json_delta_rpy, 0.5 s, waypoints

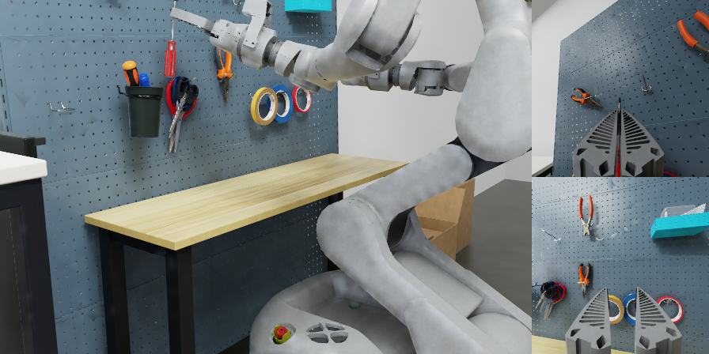R 484 -131 301, 99 15 6, 15 -99 0, 62. L 555 279 429, 90 27 35, 36 -91 -19, 5. Camera -427 1167 339, 62 -75 -21, -77 -63 -1

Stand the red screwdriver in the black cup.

{"right": {"position": {"x": 0.4, "y": 0.4, "z": -0.3}, "rotation": {"roll": 0.4, "pitch": -0.6, "yaw": -0.2}, "grip": 0.53}, "left": {"position": {"x": 33.1, "y": 40.7, "z": -5.5}, "rotation": {"roll": 0.1, "pitch": 0.0, "yaw": 0.4}, "grip": 0.00}}
